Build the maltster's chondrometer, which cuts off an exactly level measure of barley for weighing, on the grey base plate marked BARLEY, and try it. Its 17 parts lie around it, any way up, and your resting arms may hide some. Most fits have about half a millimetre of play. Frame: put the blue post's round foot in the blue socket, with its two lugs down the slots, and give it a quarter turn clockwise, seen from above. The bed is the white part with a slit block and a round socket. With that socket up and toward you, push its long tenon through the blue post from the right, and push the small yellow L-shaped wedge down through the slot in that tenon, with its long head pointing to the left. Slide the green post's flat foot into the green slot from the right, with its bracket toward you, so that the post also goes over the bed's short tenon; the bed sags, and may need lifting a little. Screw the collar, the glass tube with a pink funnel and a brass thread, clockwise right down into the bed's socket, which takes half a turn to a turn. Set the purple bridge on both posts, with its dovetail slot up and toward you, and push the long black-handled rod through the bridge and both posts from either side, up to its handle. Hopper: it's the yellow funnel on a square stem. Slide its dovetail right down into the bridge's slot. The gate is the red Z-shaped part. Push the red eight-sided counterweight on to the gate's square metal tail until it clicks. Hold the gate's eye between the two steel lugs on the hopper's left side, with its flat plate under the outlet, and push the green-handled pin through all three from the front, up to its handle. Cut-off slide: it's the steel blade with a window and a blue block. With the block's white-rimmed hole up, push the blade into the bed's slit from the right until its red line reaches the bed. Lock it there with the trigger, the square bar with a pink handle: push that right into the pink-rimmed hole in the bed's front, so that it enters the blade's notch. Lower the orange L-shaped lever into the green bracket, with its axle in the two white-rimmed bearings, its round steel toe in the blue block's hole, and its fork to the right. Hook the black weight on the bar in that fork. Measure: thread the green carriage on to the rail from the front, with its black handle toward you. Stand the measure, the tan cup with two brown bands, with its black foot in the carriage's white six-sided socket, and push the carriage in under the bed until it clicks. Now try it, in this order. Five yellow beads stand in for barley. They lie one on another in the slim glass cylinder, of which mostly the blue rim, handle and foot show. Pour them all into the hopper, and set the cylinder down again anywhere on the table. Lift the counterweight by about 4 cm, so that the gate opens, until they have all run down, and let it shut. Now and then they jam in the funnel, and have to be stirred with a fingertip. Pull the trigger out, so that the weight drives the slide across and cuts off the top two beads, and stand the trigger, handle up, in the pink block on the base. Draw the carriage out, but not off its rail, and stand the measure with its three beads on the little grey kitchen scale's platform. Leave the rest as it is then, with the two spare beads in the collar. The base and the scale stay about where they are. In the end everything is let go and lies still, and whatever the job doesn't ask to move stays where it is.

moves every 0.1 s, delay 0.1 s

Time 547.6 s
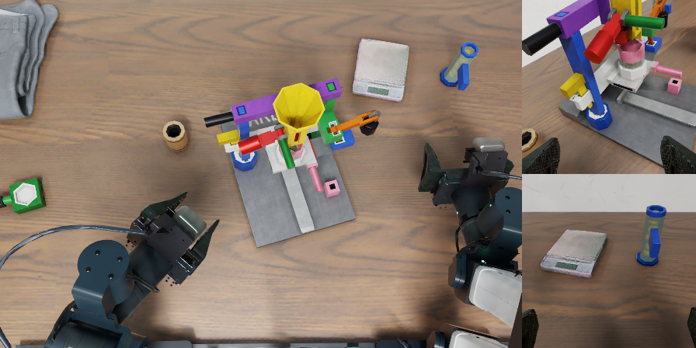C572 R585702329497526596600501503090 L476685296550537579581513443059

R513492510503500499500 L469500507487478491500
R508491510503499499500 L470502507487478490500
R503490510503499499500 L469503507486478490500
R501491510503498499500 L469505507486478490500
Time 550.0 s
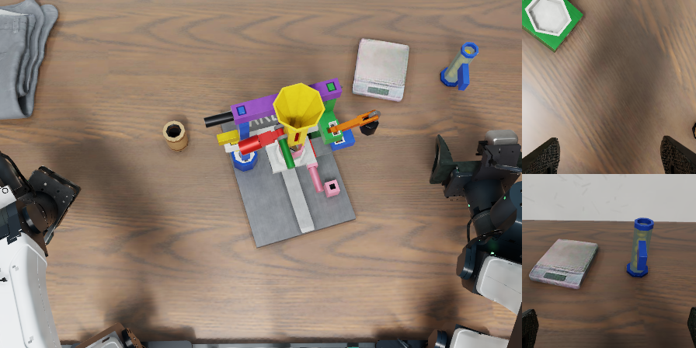C572 R587700331496523597600499504090 L415703306489591541546468583059

L463508504490475491500
L463509504490475492500
L462509505490474492500
L461509505490474492500
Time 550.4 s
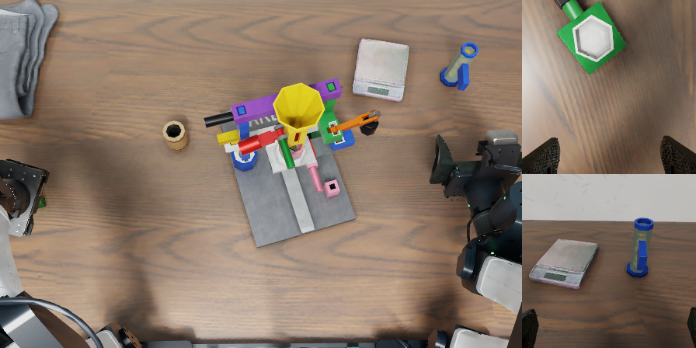C572 R587700331496523597600499504090 L405706307491596528523475594059

L461510504490474492500
L461510504489474493500
L461511504489475493500
L462511504489476494500
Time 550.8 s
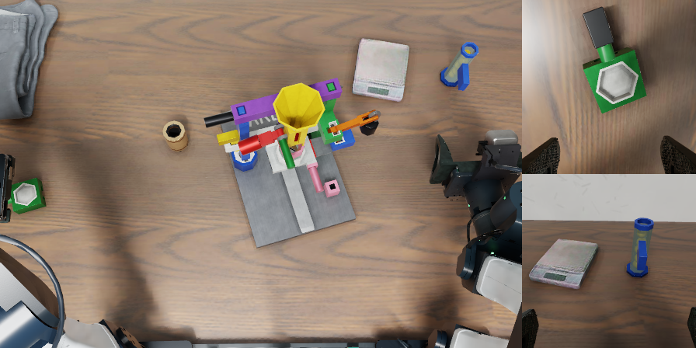C572 R587700331496523597600499504090 L393710309496599514496486599059

L463512503489477495500
L471513502491481497500
L477514501493485498500
L487515498494490499500
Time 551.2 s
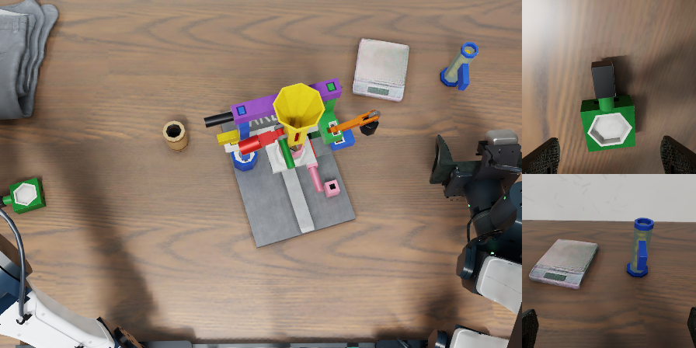C572 R587700331496523597600499504090 L382714311500600504476496597059

L491516498496494500500
L495512497497496500500
L497508497498497500500
L497505497
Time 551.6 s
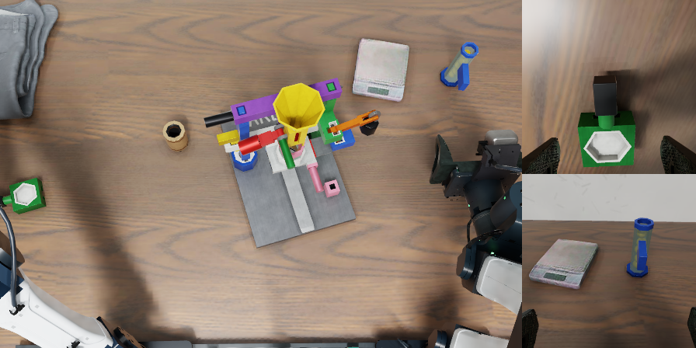C572 R587700331496523597600499504090 L382716311501600502473498596059

L497505497
L497505497
L498505498
L498505498
L499504498
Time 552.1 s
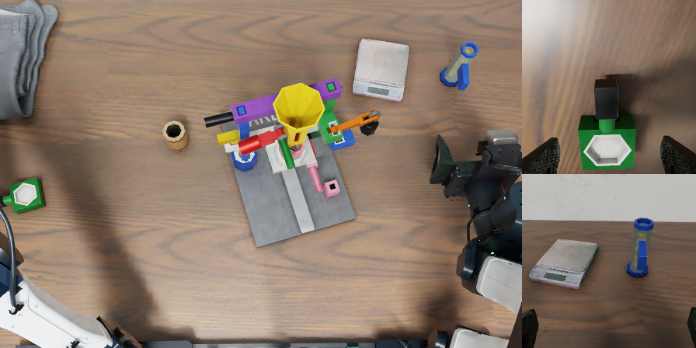C572 R587700331496523597600499504090 L381717311501600501471499596059

L499502499
hold
hold
hold
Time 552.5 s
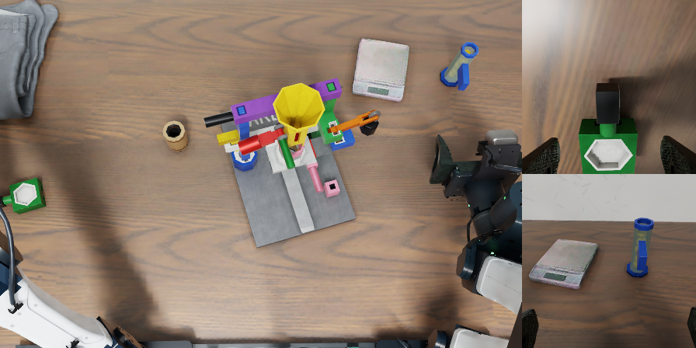C572 R587700331496523597600499504090 L381717310501600501471500596059

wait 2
L501509500
L501518500
L503525498
L507527495497501497500
L507520494497501497500
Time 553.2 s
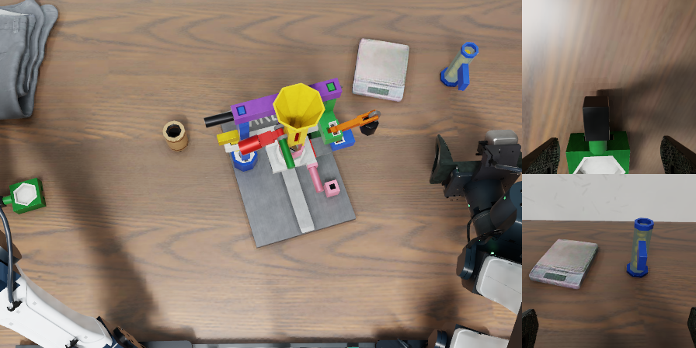C572 R587700331496523597600499504090 L379723312499600502471498596059

L507515495
L506513496
L506514496
L506515496
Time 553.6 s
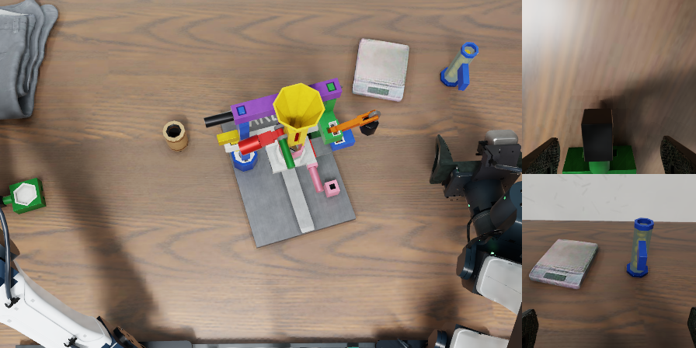C572 R587700331496523597600499504090 L379726312499600502471498596059

L507514496
L507512496
L507511496
L506510496
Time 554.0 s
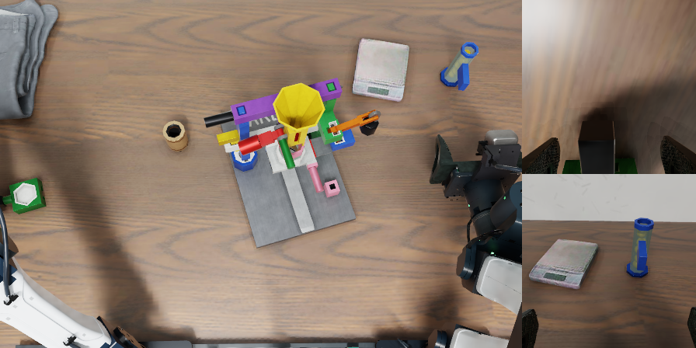C572 R587700331496523597600499504090 L379729312499600502471498596059

L507509496
L507507496
L507506496
L506505496
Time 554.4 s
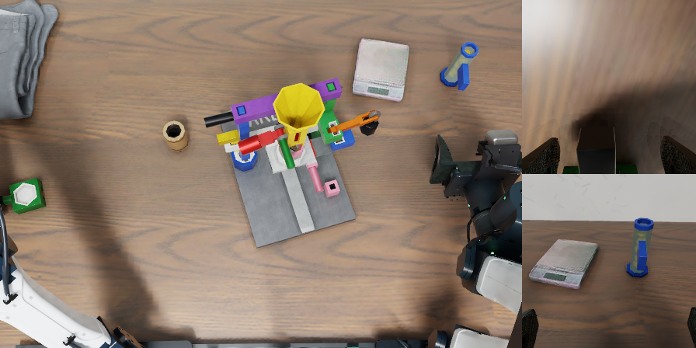C572 R587700331496523597600499504090 L379730312499600502471498596059

L507505496
L505504497
L503502498
hold
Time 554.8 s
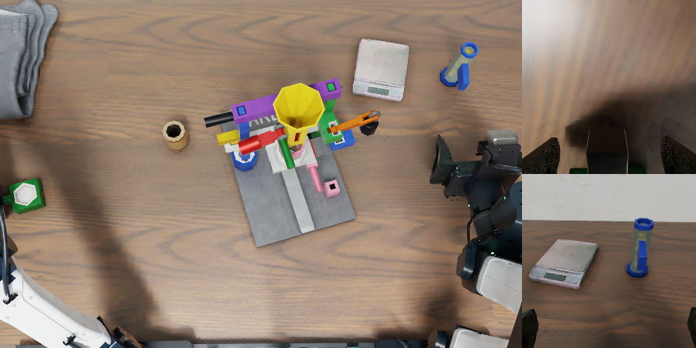C572 R587700331496523597600499504090 L381731310501600500471500596059

hold
hold
L501500500500500500460
L501500500500500500460
L500500500500500500462
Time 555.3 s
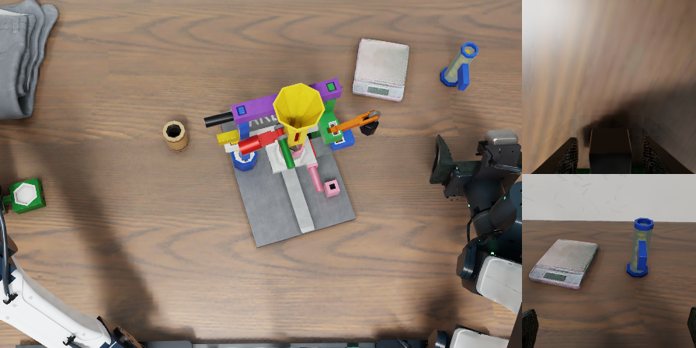C572 R587700331496523597600499504090 L381731310501600500471500596019

L499499501501500501480
L499499501500500501483
L500499501500500501483
L499499501500500501483
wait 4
L503486500500502501490
L507474499500505500490
L515470498501510501490
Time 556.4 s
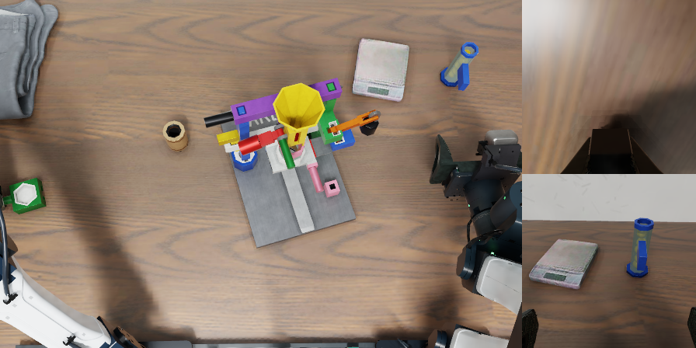C572 R587700331496523597600499504090 L382731309502600498472503596018

L521467500503516502490
L528471500505521503490
L534479497504525502490
L537485494503527501490
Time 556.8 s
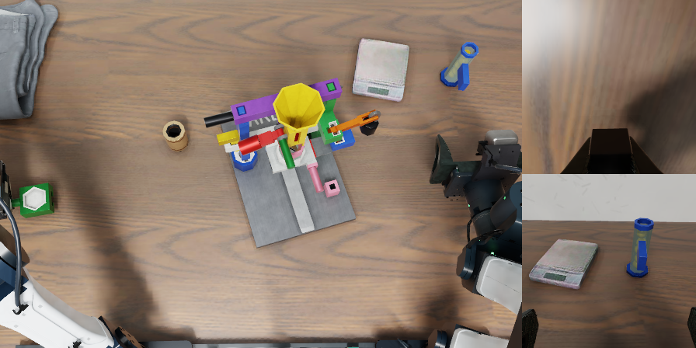C572 R587700331496523597600499504090 L391726307501600497489503599018

L535487495503529501490
L534487496504529501490
L533487496504529501490
L533487496504529500490
